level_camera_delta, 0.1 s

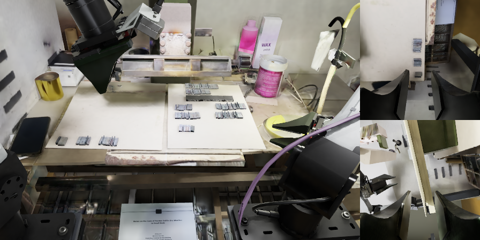R 259 418 522, -84 13 53, 1 98 -21, 35. L -129 255 457, 37 93 -1, 0 -1 -100, 34. Camera 416, 3 60 80, 100 -4 0

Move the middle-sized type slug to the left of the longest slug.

R501498501500500500501 L500500500500500500499
